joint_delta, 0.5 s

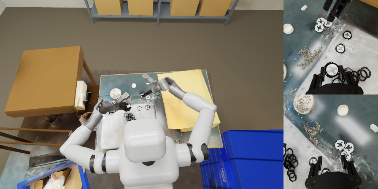R joints 68 33 -82 -76 87 53 1, 522 -44 94, 22 48 -85, 64 -73 -25, 50. L joints -32 50 47 -105 -42 51 -25, 432 98 84, 31 -56 -77, -84 -54 6, 37. Camera -84 20 1268, 46 -3 -89, -10 -99 -2

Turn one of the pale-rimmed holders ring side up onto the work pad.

R549411406538465512412501 L411416576562490678582489
